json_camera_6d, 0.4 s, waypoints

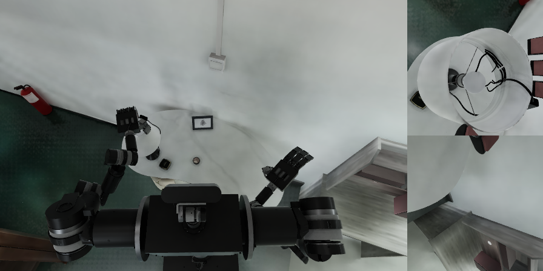R 452 188 1347, 0 -67 74, 100 0 0, 117, tips -37 84 167, 69 210 227, 65 238 202, 64 257 170. L -372 -55 1370, 60 -37 71, 80 23 -56, 83, tips -49 -81 165, 7 -188 192, 1 -213 168, -6 -224 134. Camera 1552, -1 -48 -88
{"right": {"position": [0.452, 0.188, 1.347], "rotation": [0.001, -0.742, -0.670, 1.000, -0.001, 0.002], "gripper": 0.117, "thumb": [-0.037, 0.084, 0.167], "index": [0.069, 0.210, 0.227], "middle": [0.065, 0.238, 0.202], "ring": [0.064, 0.257, 0.170]}, "left": {"position": [-0.372, -0.055, 1.370], "rotation": [-0.038, -0.901, -0.433, 0.798, 0.234, -0.556], "gripper": 0.083, "thumb": [-0.049, -0.081, 0.165], "index": [0.007, -0.188, 0.192], "middle": [0.001, -0.213, 0.168], "ring": [-0.006, -0.224, 0.134]}}

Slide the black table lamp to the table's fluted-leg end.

{"right": {"position": [0.452, 0.188, 1.347], "rotation": [0.001, -0.742, -0.670, 1.000, -0.001, 0.002], "gripper": 0.117, "thumb": [-0.037, 0.085, 0.167], "index": [0.068, 0.210, 0.227], "middle": [0.065, 0.238, 0.202], "ring": [0.064, 0.257, 0.170]}, "left": {"position": [-0.357, -0.048, 1.369], "rotation": [-0.039, -0.900, -0.435, 0.798, 0.234, -0.556], "gripper": 0.097, "thumb": [-0.031, -0.095, 0.160], "index": [0.015, -0.199, 0.201], "middle": [0.011, -0.225, 0.176], "ring": [0.010, -0.241, 0.144]}}
